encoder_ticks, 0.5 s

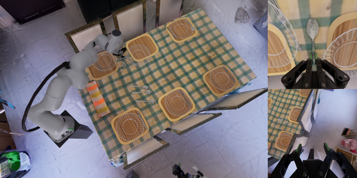R joints -2 -62 -8 -159 -3 125 -7, 354 -440 401, 48 1 -88, 2 -100 -1, 88. L joints 12 61 -6 -61 7 122 120, 765 490 16, -1 0 -100, -91 42 1, 12. Camera 282 -116 1412, 22 19 -96, 67 -75 0
2025,1344,1953,239,2009,3473,1973,88,2181,2745,1975,1351,2132,3436,3414,12

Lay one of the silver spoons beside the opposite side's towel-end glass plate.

2025,1344,1953,239,2009,3473,1973,88,2181,2728,1974,1347,2131,3423,3410,26
